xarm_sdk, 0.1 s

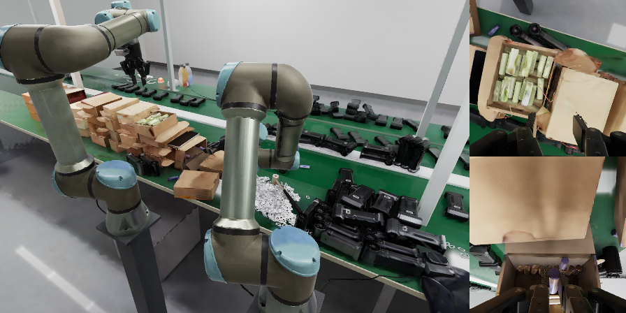R 445 267 116, 2 86 -50, -100 3 0, 13. L 410 609 392, 8 1 -100, -26 97 -1, 44. Camera -440 -410 710, 75 45 -49, 51 -86 0
right.set_servo_cartesian([444.7, 266.9, 116.1, 180.0, 59.8, -91.5])
right.set_gripper_position(125)
left.set_servo_cartesian([410.4, 609.1, 391.7, -179.6, 4.9, -165.0])
left.set_gripper_position(427)

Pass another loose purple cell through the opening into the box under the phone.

right.set_servo_cartesian([445.5, 279.5, 100.2, 180.1, 59.8, -91.4])
right.set_gripper_position(0)
left.set_servo_cartesian([410.5, 609.1, 391.9, -179.6, 4.9, -165.0])
